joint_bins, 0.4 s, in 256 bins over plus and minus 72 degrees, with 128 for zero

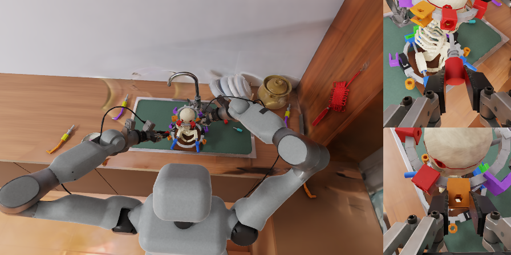R joints -90 -65 53 99 115 -17 -35, 519 -32 249, 27 55 -79, 90 -43 1, 24. L joints 60 32 -29 -129 -124 19 12, 428 130 249, 50 -63 -60, -62 -74 26, 20. Camera -163 -35 1227, 55 3 -84, 6 -100 0

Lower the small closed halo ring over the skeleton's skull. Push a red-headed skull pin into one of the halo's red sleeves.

128 128 128 128 128 128 128 33 138 131 119 131 125 125 126 19
